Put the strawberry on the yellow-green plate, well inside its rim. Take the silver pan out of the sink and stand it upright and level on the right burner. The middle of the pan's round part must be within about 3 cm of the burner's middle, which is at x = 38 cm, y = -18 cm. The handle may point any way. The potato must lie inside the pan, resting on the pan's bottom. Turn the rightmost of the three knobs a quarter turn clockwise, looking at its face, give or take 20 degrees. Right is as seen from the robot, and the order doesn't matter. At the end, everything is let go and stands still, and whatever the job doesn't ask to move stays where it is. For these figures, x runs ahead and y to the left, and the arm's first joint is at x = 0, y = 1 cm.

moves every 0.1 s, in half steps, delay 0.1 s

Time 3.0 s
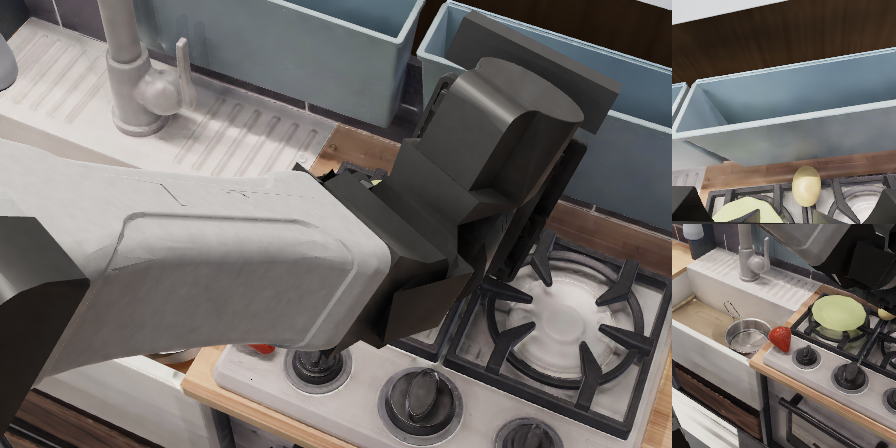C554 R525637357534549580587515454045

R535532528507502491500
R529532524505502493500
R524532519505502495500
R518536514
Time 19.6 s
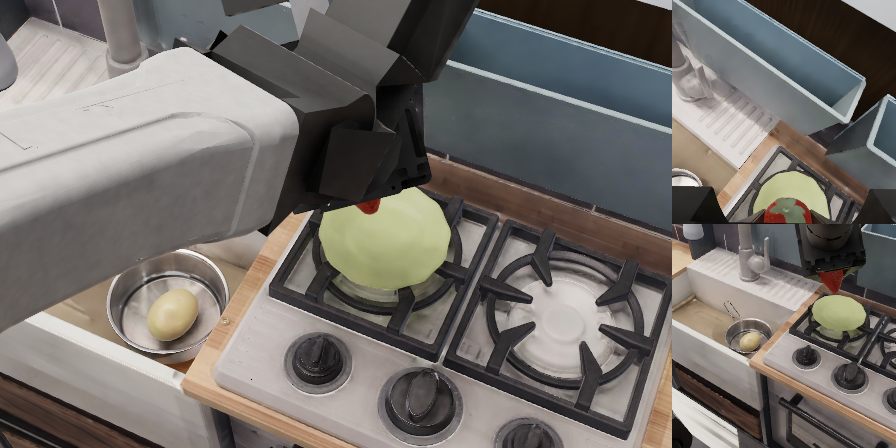C554 R506631359506566575598481509035

R519600492490534519500
R506592483488522517500
R502576486490514513500
R499556488491508509500
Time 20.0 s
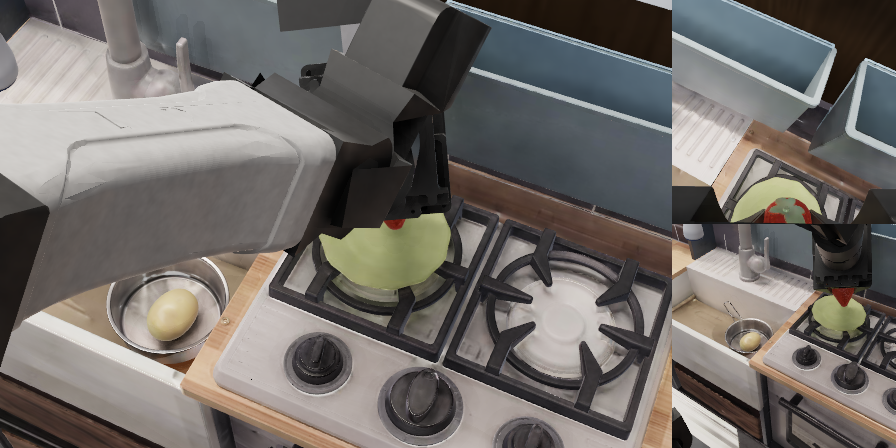C554 R509641360512567573599485498035

R498544486491506507500
R497536488491504505500
R497536488493504505500
R497534488493504505500
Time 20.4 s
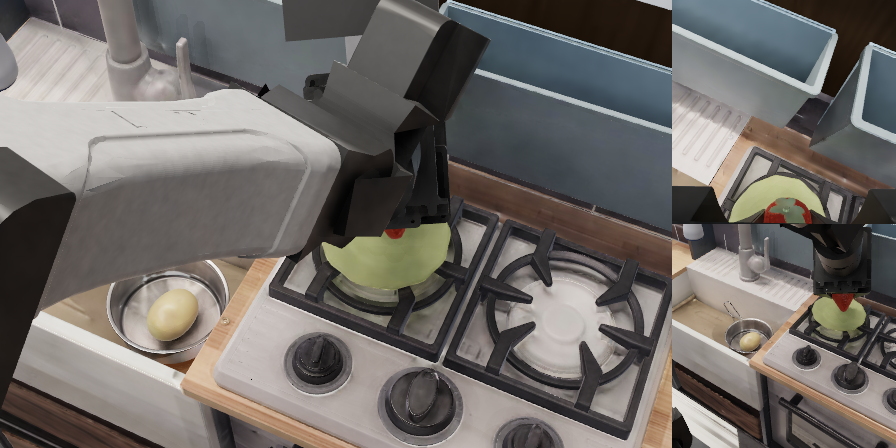C554 R509642360512568572599486497035

R495536487493504507500
R497530488493504507500
R499518492
R502504496
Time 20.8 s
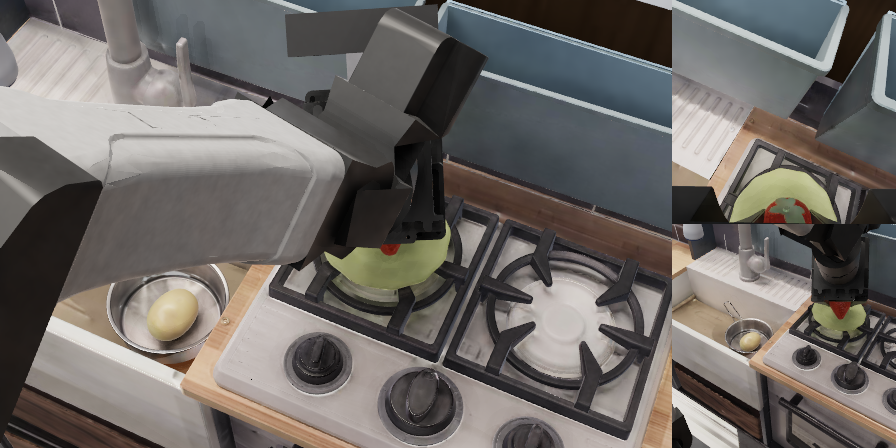C554 R508647358511571570599489496035

hold
hold
hold
hold
R502500500500500498514
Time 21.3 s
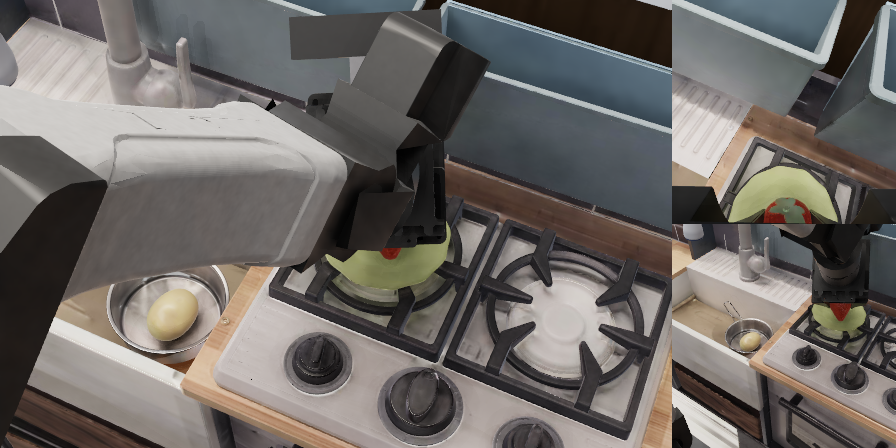C554 R509647358511571570599489495035

R500500500500500498514
R500500500500498500509
hold
hold
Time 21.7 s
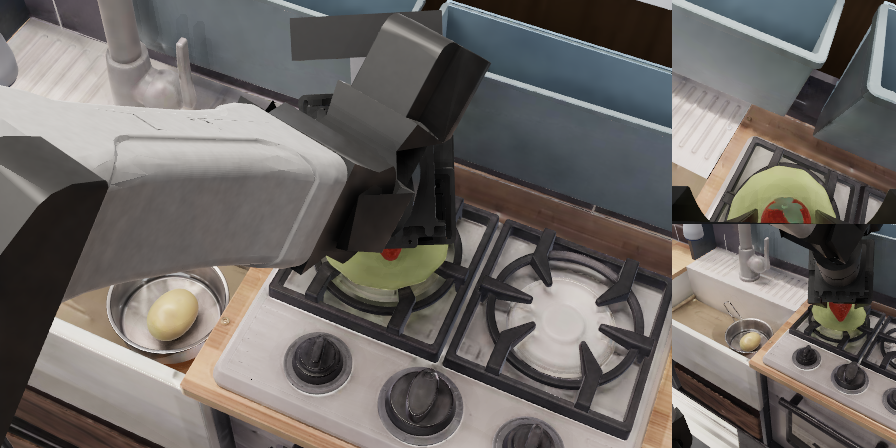C554 R509647358512570570599488495049

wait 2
R499478506504498497500
R501458508511498491500
R503438510516498488500
R505422511520498484500
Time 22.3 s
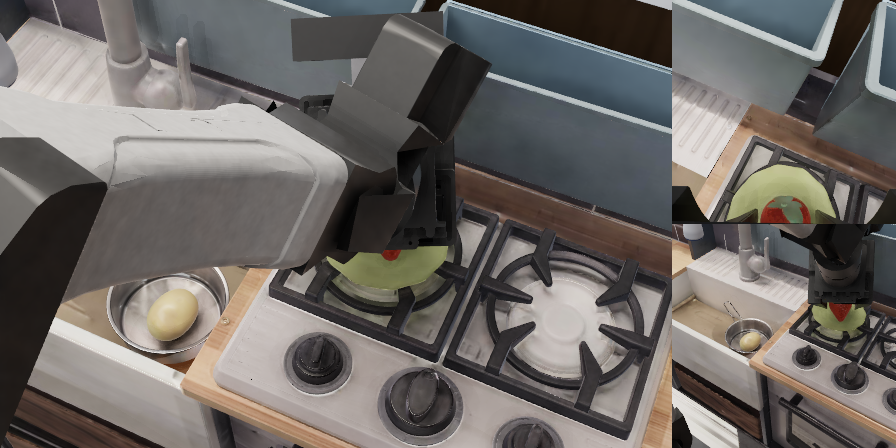C554 R509645358513569571599487495049

R490424501518500486500
R473436491513500490500
R437458470504502497495
R409478457496506503495
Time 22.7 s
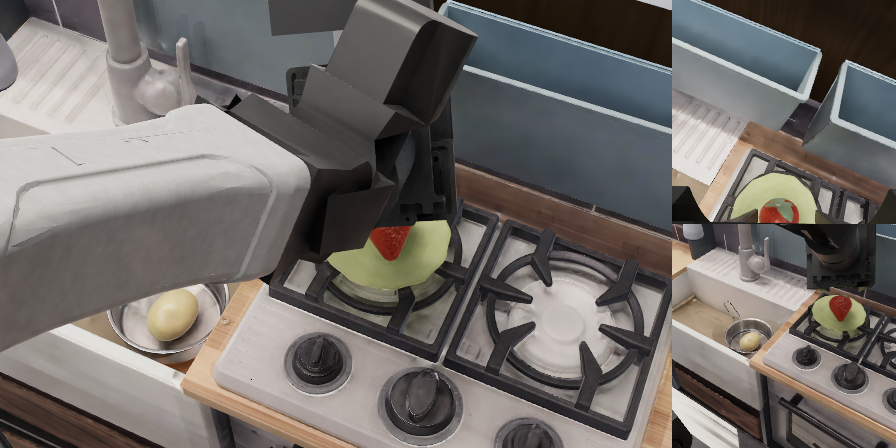C554 R506636356516564575598482494046

R379492451489510511492
R369498450484516512495
R364506457484522514490
R365512465482528516500
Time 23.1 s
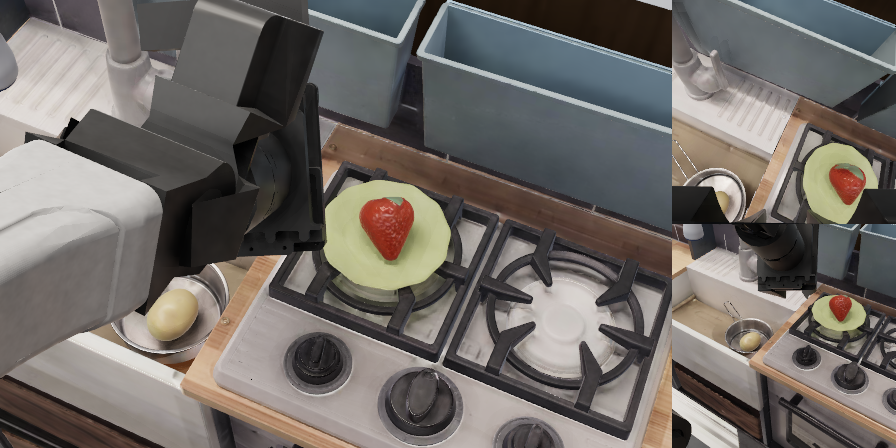C554 R482637348510573567599489497034

R373524481482530516495
R382532492484532514496
R412542509491532511491
R437550519491530509500
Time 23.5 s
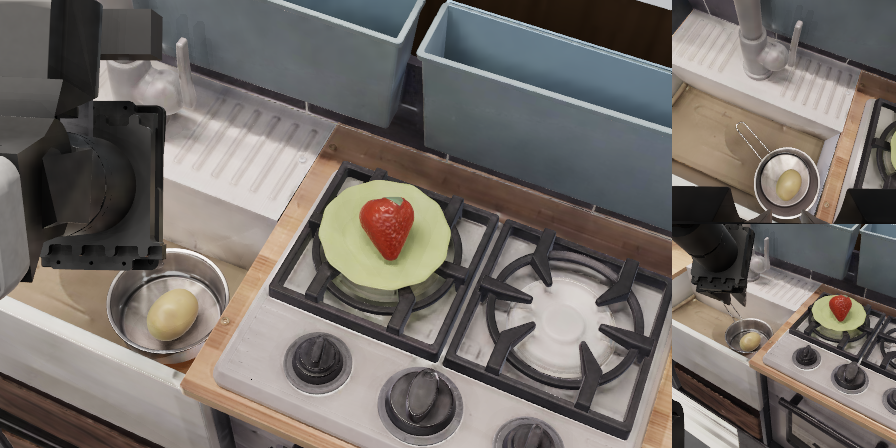C554 R460643345508582557600496492021

R471542525498524504500
R487536523502516502500
R496518516504510500500
R498510504502506500500
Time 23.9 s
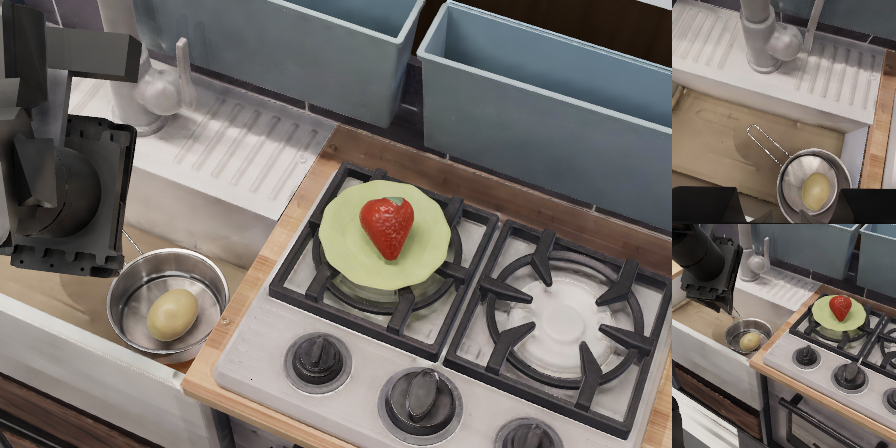C554 R457649349512583555599498483021

R496504500
R496500502
R496500500
R496500500
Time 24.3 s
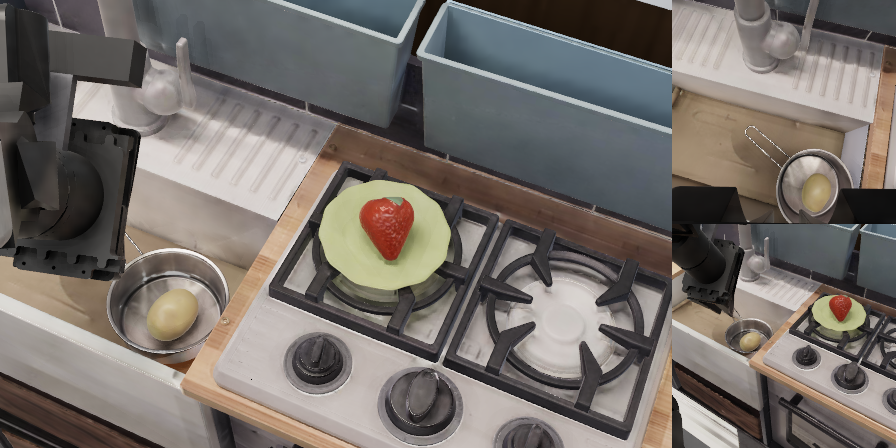C554 R457650349512583555598498482021

R496500500
R496498502
hold
hold
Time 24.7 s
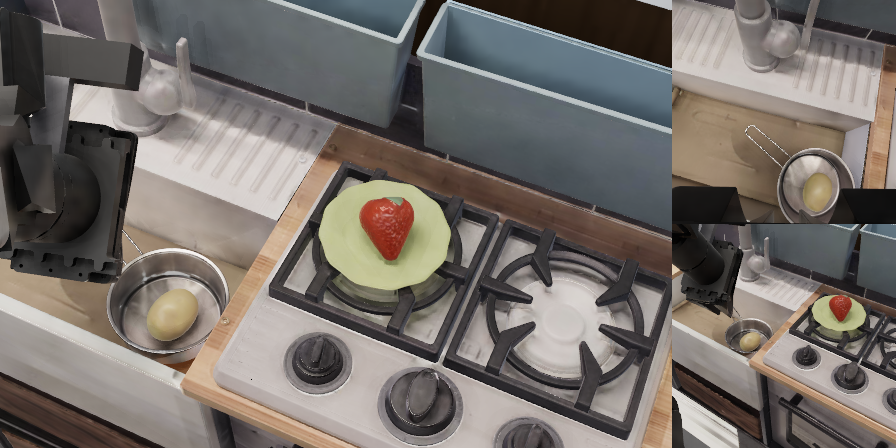C554 R457650349513582555598497481021

hold
hold
R500518504496500500500
R499540508492500499500
R499566510486500498500
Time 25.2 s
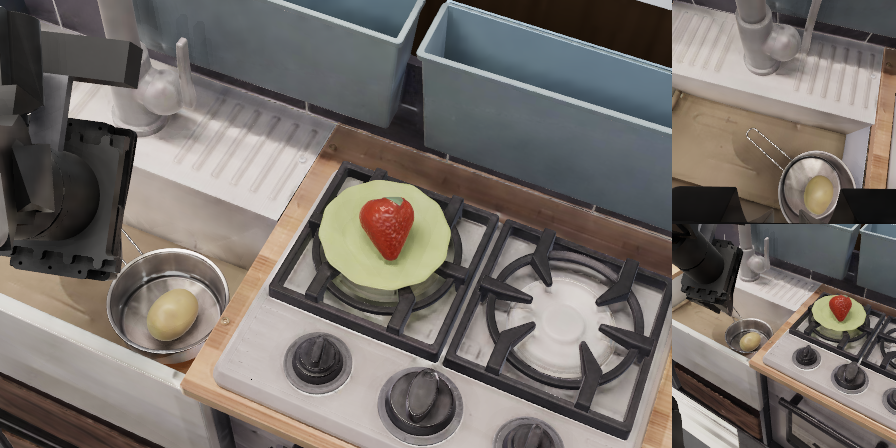C554 R456651351513582556598497481021

R499580506482500498500
R500574504484500500500
R500564504486500500500
R500548504492500501500
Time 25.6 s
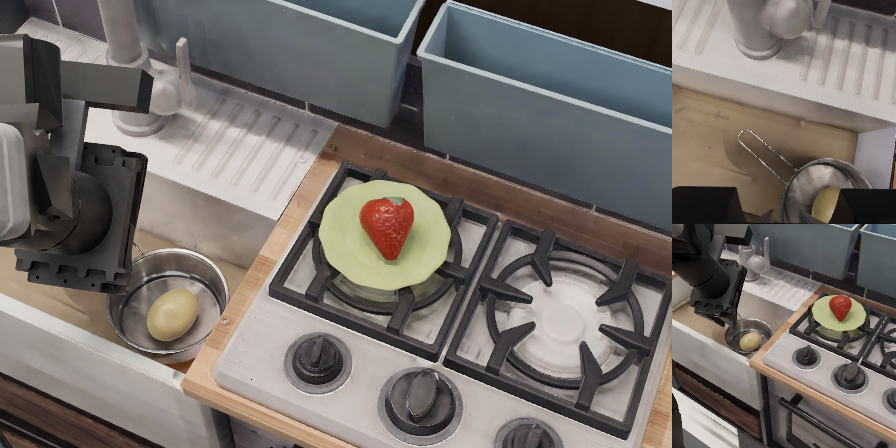C554 R456663353514586549598495481021

R500540504494500499500
R500524502
R500516496
R500508496496500500492
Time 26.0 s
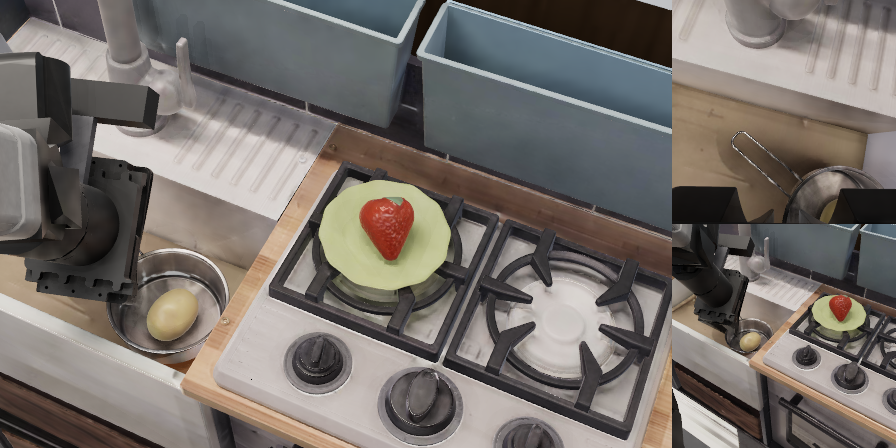C554 R456667353514586548598495481021

R500508498496500502492
R498508496496500502489
R498508496496500500491
R498504498498500500495
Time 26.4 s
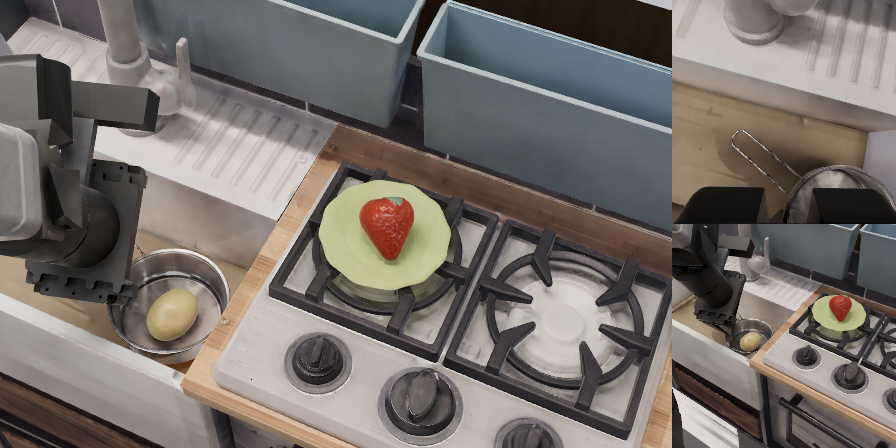C554 R456667353514587548598495481003

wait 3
R499486508506500503497
R498468516512500501497
R497450524518500502497
R496432530526500503497
R497418538532498504497
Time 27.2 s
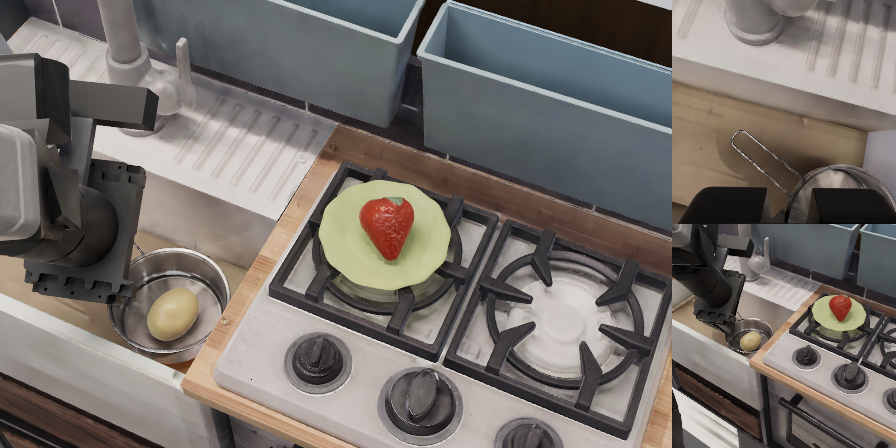C554 R456665354514585550598495481003

R498416536532498504497
R498420530530498504497
R499420526528498503497
R501416510514498502497
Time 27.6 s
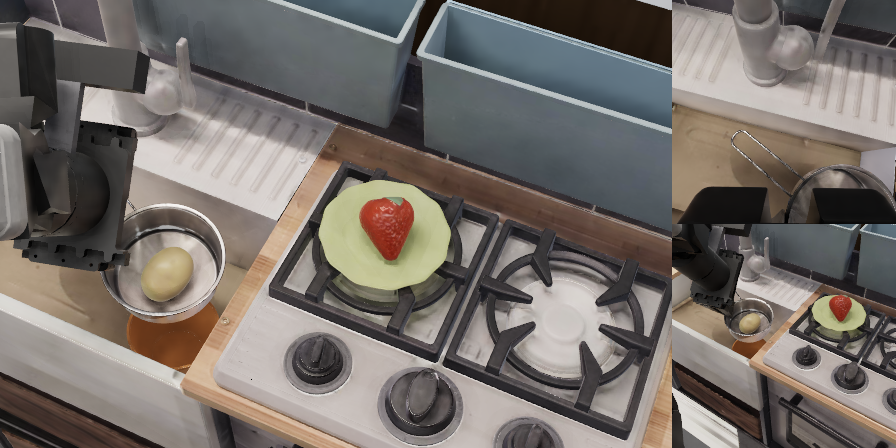C554 R456656358513579560598499481003

R503412494500498500497
R504412497486498498497
R505404511482498500497
R503422527
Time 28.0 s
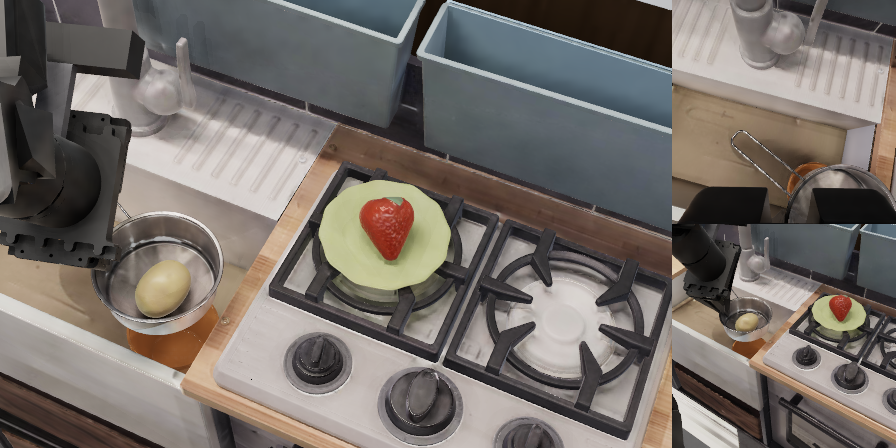C554 R456648350514588544598494481003

R500450532508498501497
R502474520508498501497
R502480514506498501497
R500478516506498501497
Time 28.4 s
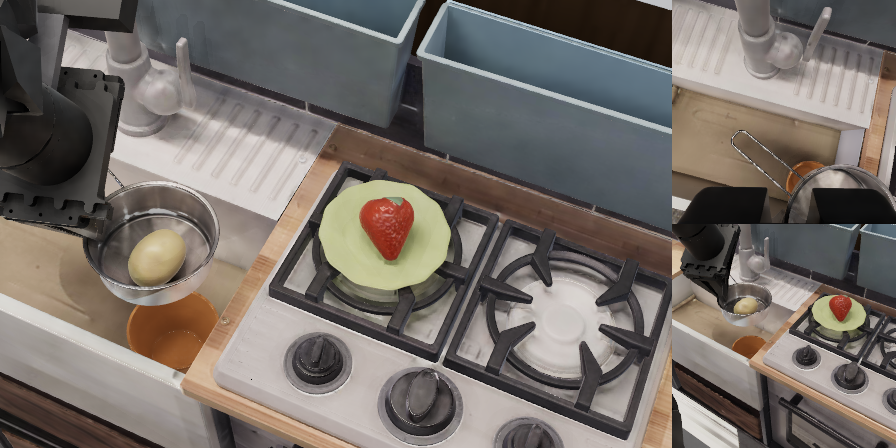C554 R456644352514588544598494481003

R500478516506498501497
R500478516508498501497
R503484512506498501497
R503490506
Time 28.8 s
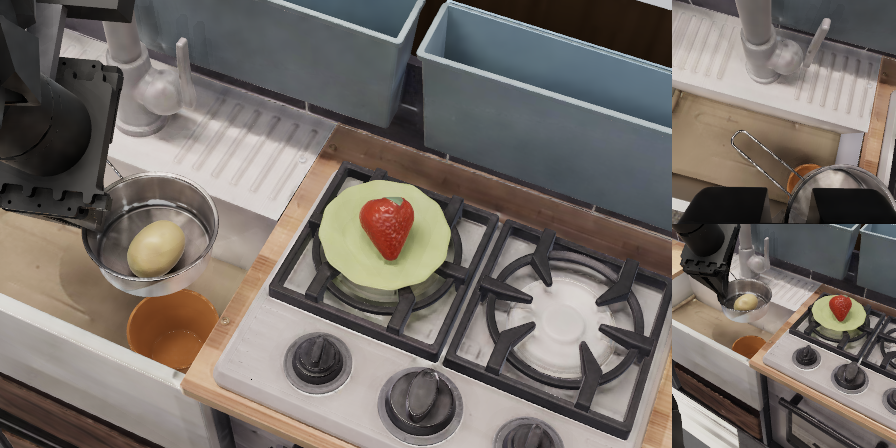C554 R456643354514588546598494482003

R503490506
R502492504
R500494502
R500494502
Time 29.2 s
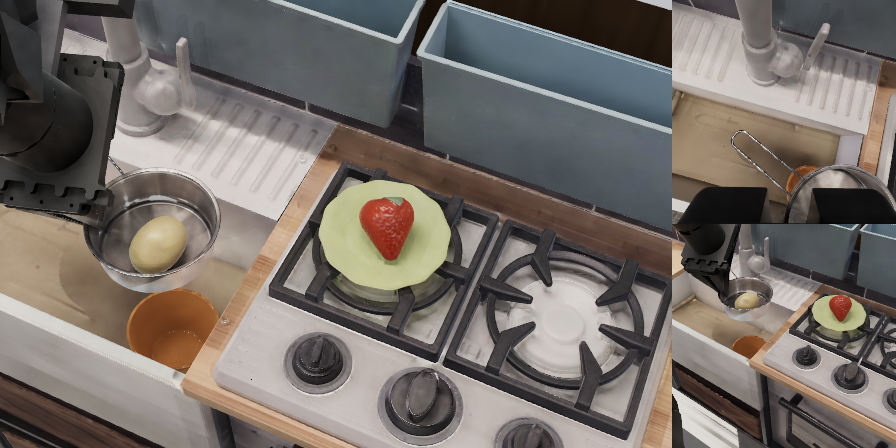C554 R456642354514588546598494482003

R500494502
R500494502
R500494502
R500496502
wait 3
R514490498
R531482496
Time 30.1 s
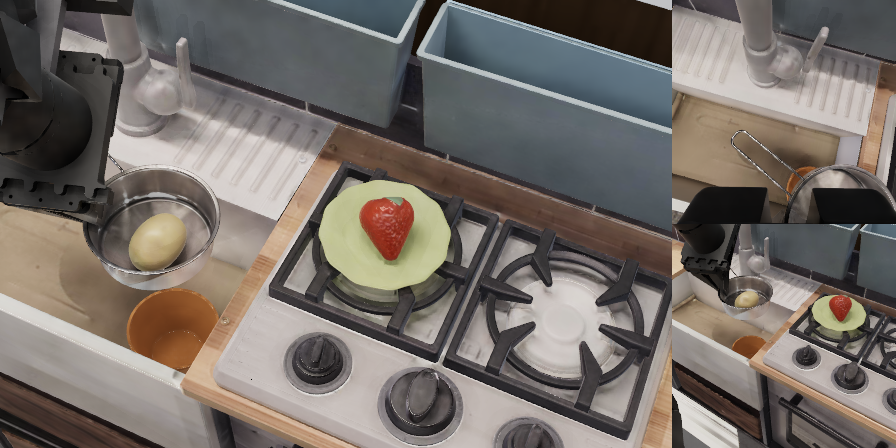C554 R457642354514587547598495482003

R561466491
R580456486
R599456482498494496497
R605458483500490496497
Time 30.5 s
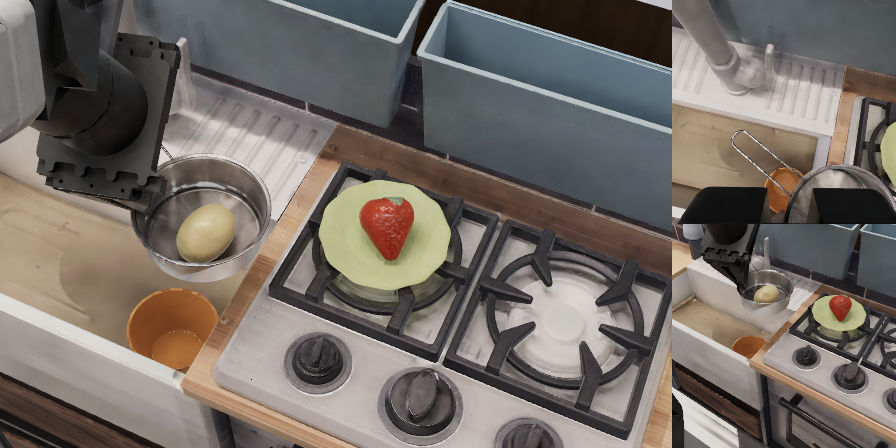C554 R470635353516587547597495477003

R609470481498488496497
R609480479498486498497
R609492479496484498497
R609504481494484497497
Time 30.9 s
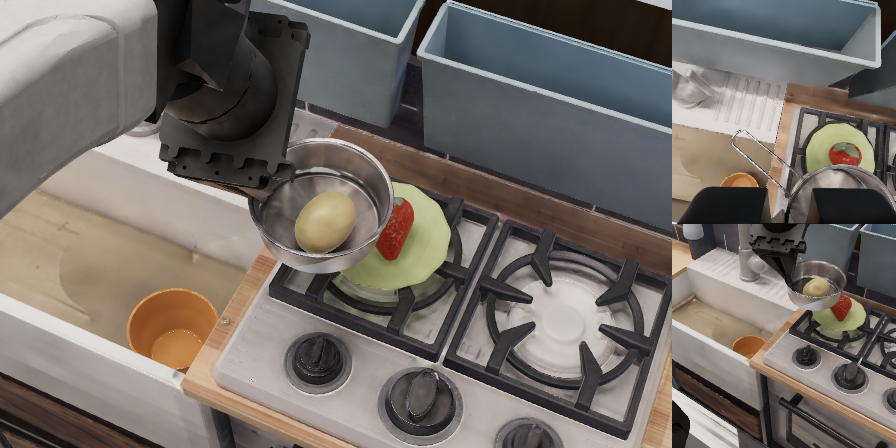C554 R492628350519585550597493475003

R609524483492484499497
R607538481492484501497
R607550483492484501497
R608552487496484502497
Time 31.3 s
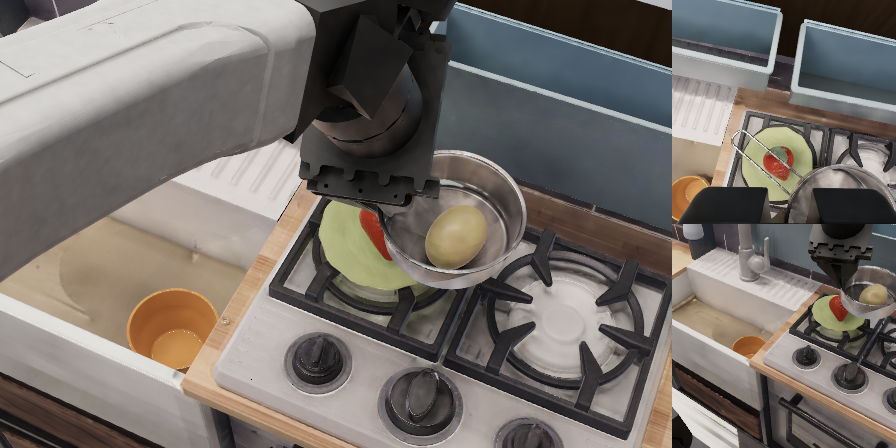C554 R512630346520585549597491476003

R600564490496486502497
R592572491496486502497
R557580495496488503497
R531582498495488505497
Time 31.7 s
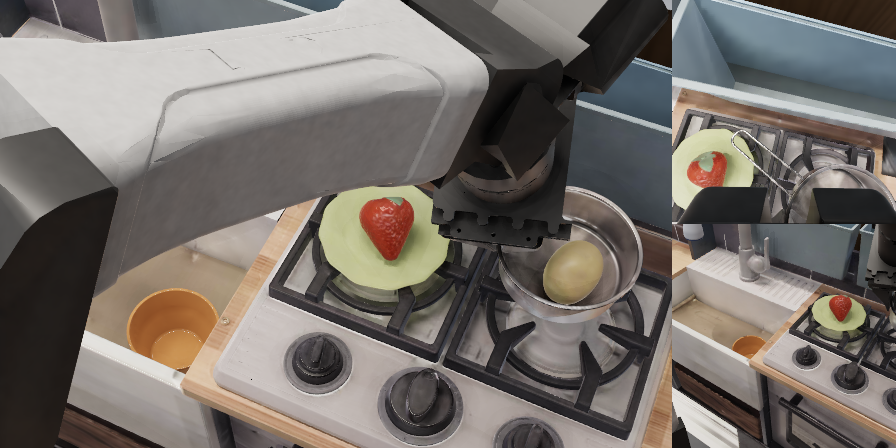C554 R530637344521584550597489478003

R502574500495490507497
R487574494493494509497
R479566487490496513497
R472564482488498515497
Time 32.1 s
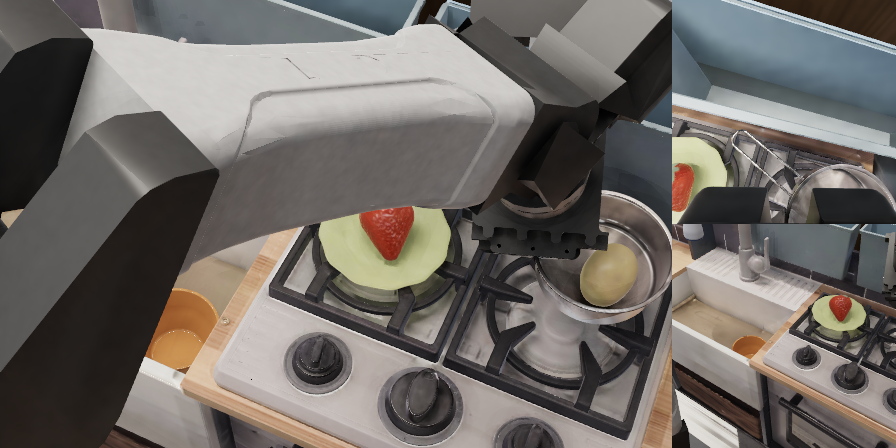C554 R534640346522582553597486481003

R472560482488498515497
R474558481488498515497
R474556483488498515497
R474556483488498515497
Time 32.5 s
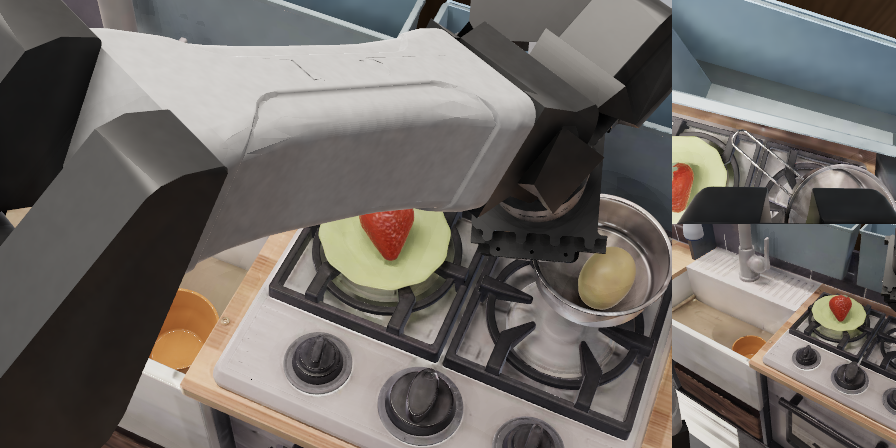C554 R533642346521583552597487481003

R476548483491498511497
R483528490495498507497
R494508497
hold
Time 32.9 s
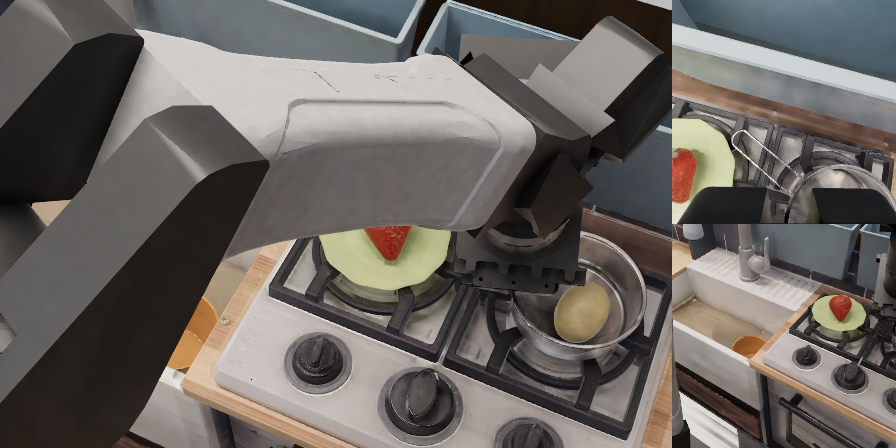C554 R530647343517586549598491482003

hold
R500500502500500500519
R500500502500500500519
R500502502500500500515
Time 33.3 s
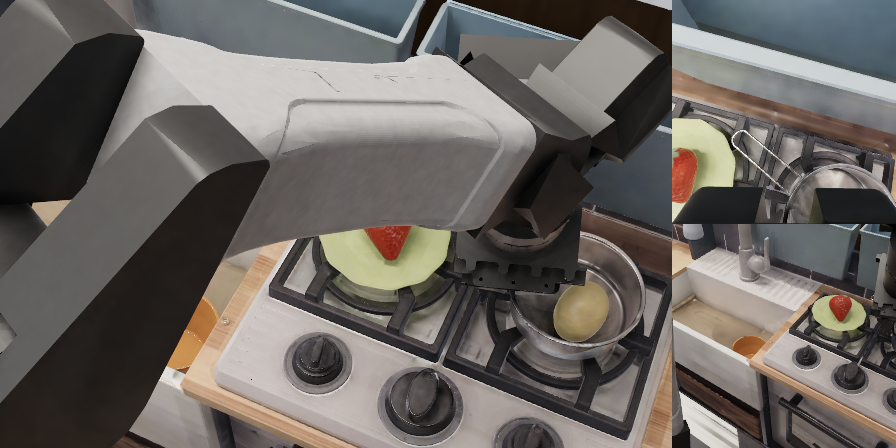C554 R530647343516586549598491483025

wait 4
R504478502505500495500
R505458505507500491500
R507440507512500487500
R509422507514500482500
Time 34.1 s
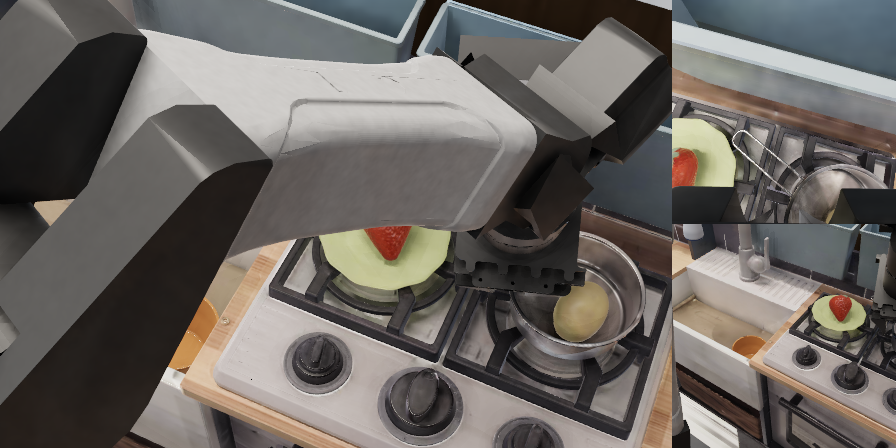C554 R530647344516585549598491483021

R507414491514502482500
R506416470512504483500
R499436427496518498500
R493456390480530512500
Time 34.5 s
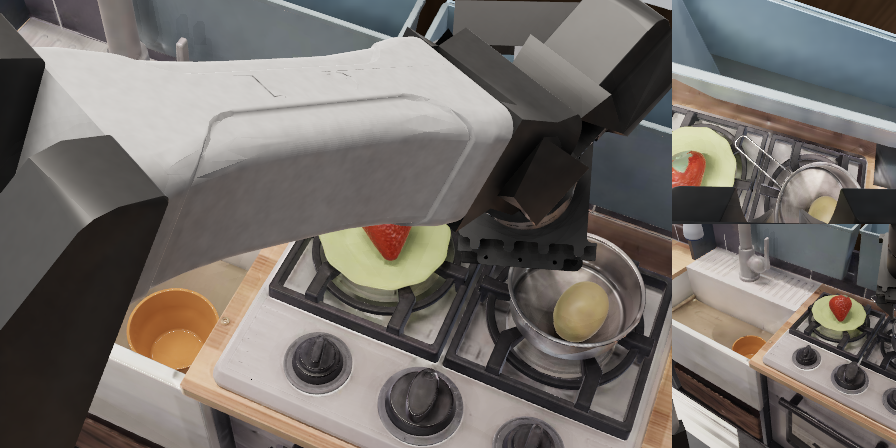C554 R530637340522583552597487480021

R499466379472538517500
R514456385471544511500
R529450413480536498500
R531460431487528492500
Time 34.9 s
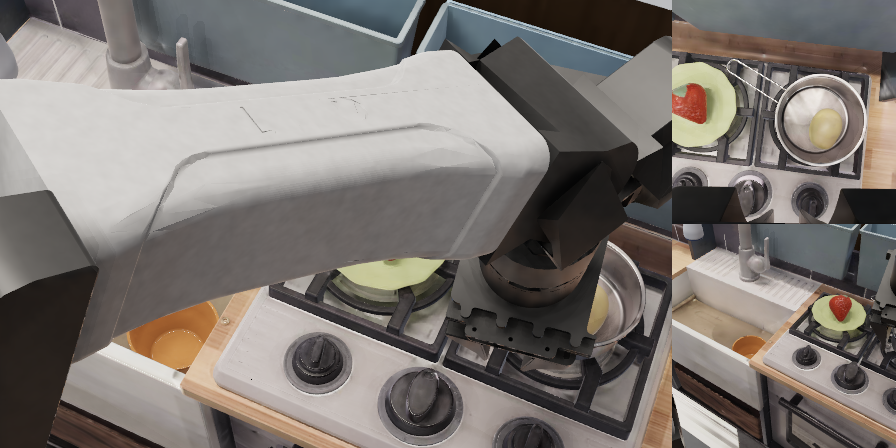C554 R527637321515593532593498464021

R527480459493518491500
R526490481497512490500
R521490492499508490500
R513490492499508492500
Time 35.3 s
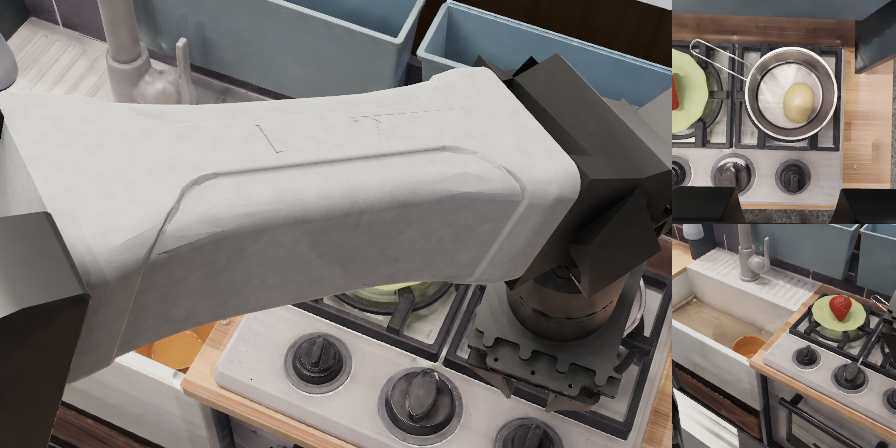C554 R529636317518594530591495460021

R507492489498508496500
R507492489498506496500
R507492489497506496500
R507492491497506496500
R505492493498506496500
R505492495
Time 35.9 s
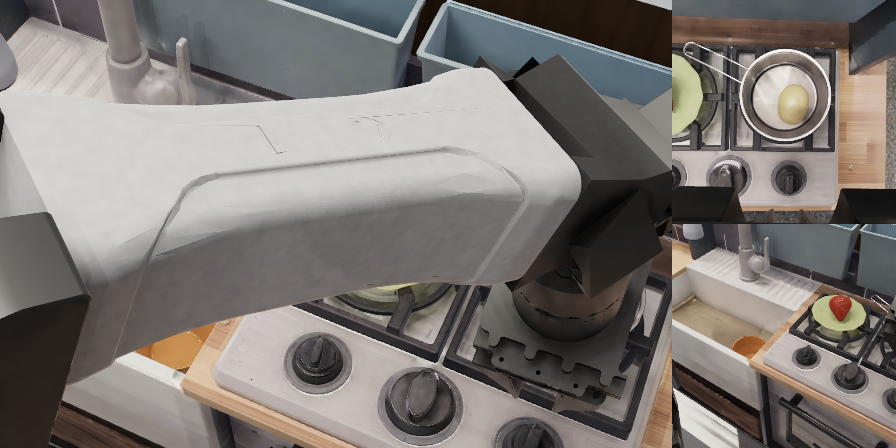C554 R530636316519594528591494458021

R502492496
R502492498
R502492500
R500492502
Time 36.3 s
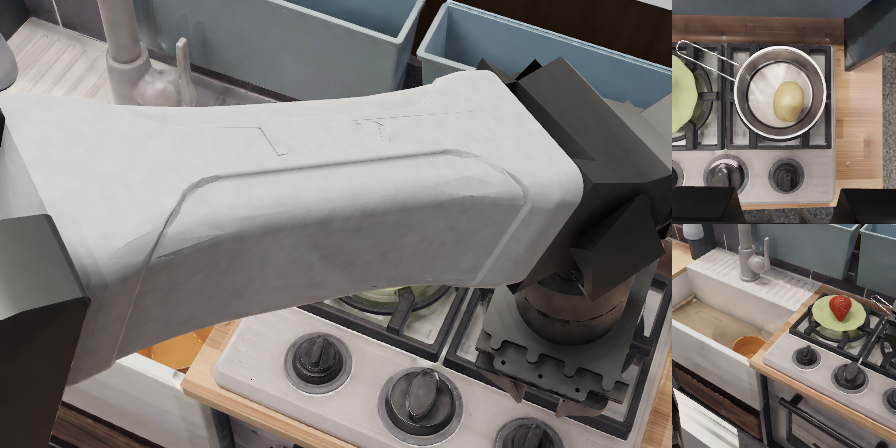C554 R530636316520594528590494457021

R500494502
R500496502
hold
hold
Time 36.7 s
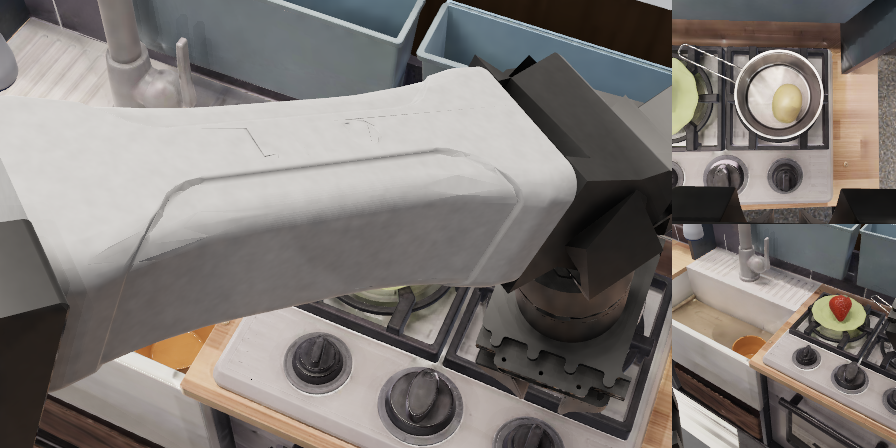C554 R530635316521594528590493457021

hold
R502518500498500504500
R504534500495500509500
R504560502492500515500
R506584503489498521500
R506582503490498519500
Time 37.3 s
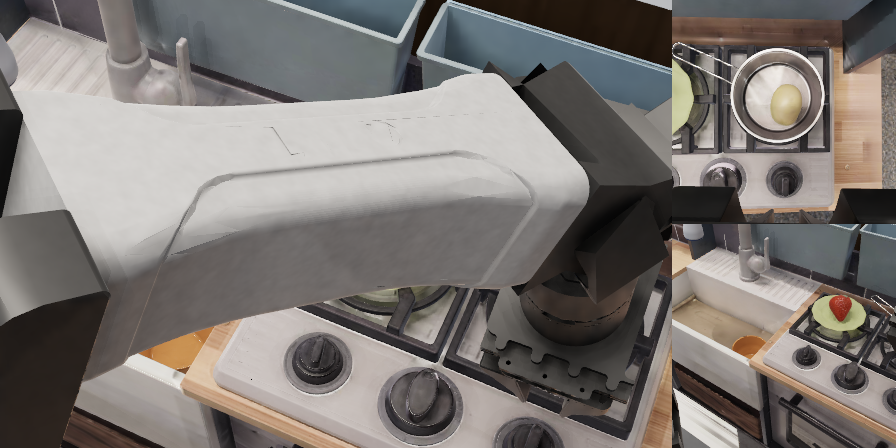C554 R532640316518595527590495457021

R502570500490498517500
R502554500493500511500
R502548500493500509500
R500536500495500509500
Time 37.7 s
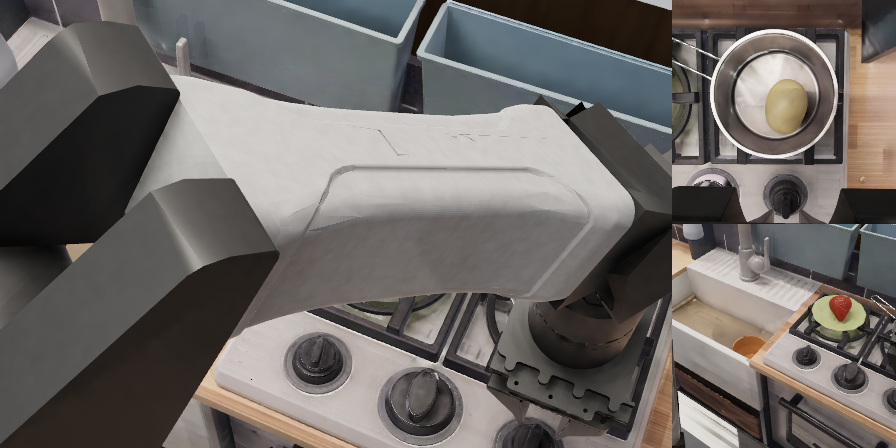C554 R533648317513596524590498457021

R496530498495498509500
R496524498497498508500
R496520498497498506500
R496520498495500505500
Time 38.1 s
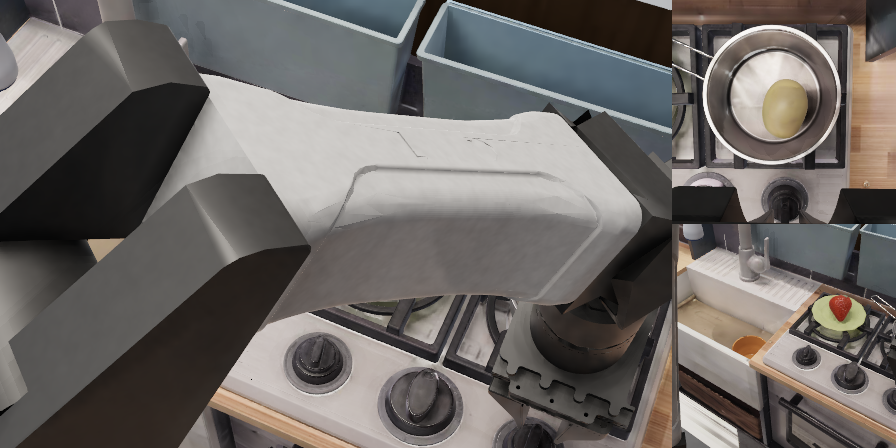C554 R532649317512596524590499457021

R496520498495500505500
R498518498497500506478
R498512500498498504478
R500504500500498502493
R502504500500500500494
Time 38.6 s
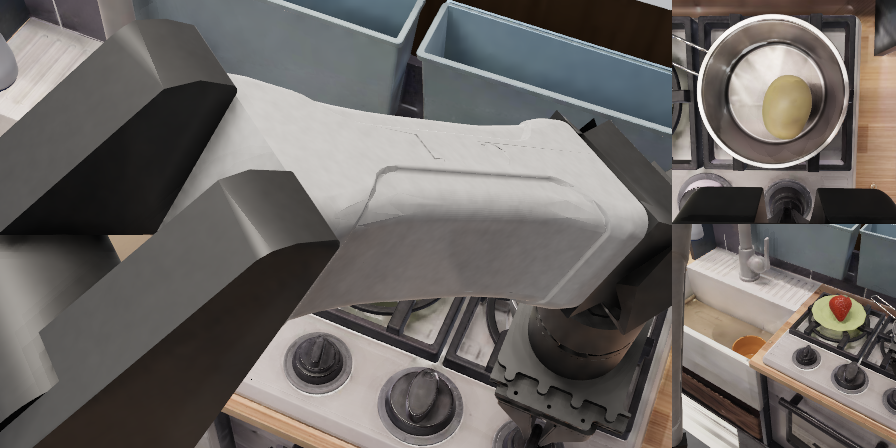C554 R532651317510597523590501457006

R502504500500500500494
R502504500500500500494
R502502500500522500494
R502502500500544502494
R502502500500572502494
R502502498500592502494
